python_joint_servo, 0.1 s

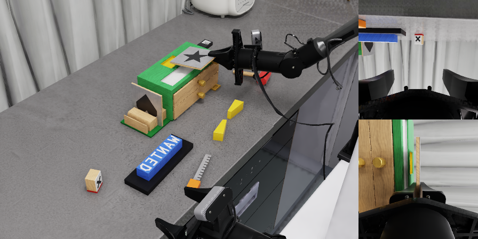R joints 21 91 -40 7 -39 87, 432 -164 143, 96 26 -14, 14 1 99, 6. L joints 0 0 1 7 12 -9, 184 303 105, 99 2 -14, -2 100 -3, 89. Camera -188 752 806, 49 -60 -63, -78 -63 0
right.servo_j([0.359, 1.590, -0.690, 0.130, -0.678, 1.526])
right.gripper.move(0.006)
left.servo_j([-0.004, -0.005, 0.025, 0.131, 0.204, -0.162])
left.gripper.move(0.089)

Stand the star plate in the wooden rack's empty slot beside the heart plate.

right.servo_j([0.400, 1.594, -0.710, 0.201, -0.690, 1.412])
right.gripper.move(0.000)
